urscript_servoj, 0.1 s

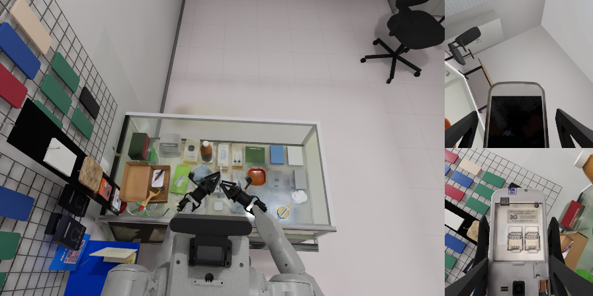R joints 12 -29 23 106 -82 -21 36, 434 -22 192, 45 84 29, 49 4 -87, 59. L joints -18 4 -13 -107 67 22 32, 470 3 213, 67 -66 35, -49 -4 87, 78. Camera 57 -16 1336, 44 0 -90, 5 -100 2
servoj([0.2110, -0.4989, 0.4019, 1.8520, -1.4258, -0.3606, 0.6349]) # right
rq_move(87) # right
servoj([-0.3093, 0.0766, -0.2223, -1.8674, 1.1705, 0.3807, 0.5670]) # left
rq_move(35) # left

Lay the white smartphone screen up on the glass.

servoj([0.2110, -0.4989, 0.4015, 1.8515, -1.4259, -0.3606, 0.6362]) # right
rq_move(117) # right
servoj([-0.3122, 0.0732, -0.2229, -1.8691, 1.1673, 0.3733, 0.5641]) # left
rq_move(114) # left
